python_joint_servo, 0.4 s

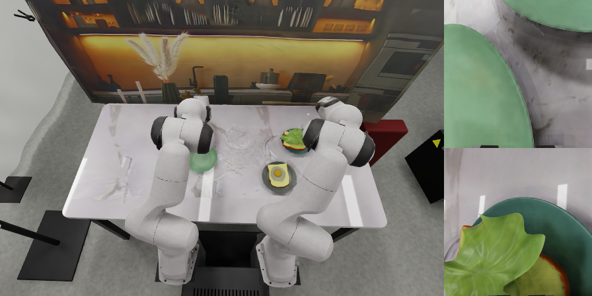R joints -29 44 1 -97 41 120 -12, 587 -439 67, 11 59 -80, 5 -80 -59, 8. L joints -16 48 11 -95 -12 109 -44, 546 147 25, -53 1 -85, 85 0 -53, 22. Camera -199 -8 1183, 53 3 -85, 2 -100 -2
right.servo_j([-0.509, 0.764, 0.014, -1.698, 0.717, 2.099, -0.213])
right.gripper.move(0.008)
left.servo_j([-0.288, 0.832, 0.190, -1.661, -0.205, 1.907, -0.770])
left.gripper.move(0.022)

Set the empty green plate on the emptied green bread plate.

right.gripper.move(0.006)
left.servo_j([-0.292, 0.829, 0.197, -1.664, -0.211, 1.908, -0.768])
left.gripper.move(0.023)
